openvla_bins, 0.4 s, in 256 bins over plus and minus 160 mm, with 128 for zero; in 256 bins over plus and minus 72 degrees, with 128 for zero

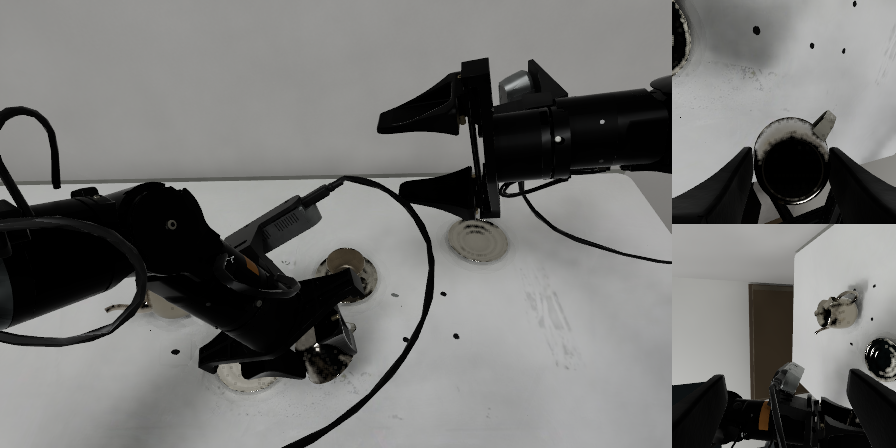R 61 -60 396, -93 5 37, 33 61 72, 81. L -15 126 424, 51 56 65, 84 -48 -25, 53. Camera 538, -2 -68 -73

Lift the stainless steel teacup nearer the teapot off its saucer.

115 159 187 137 166 89 209 143 144 156 161 144 177 86
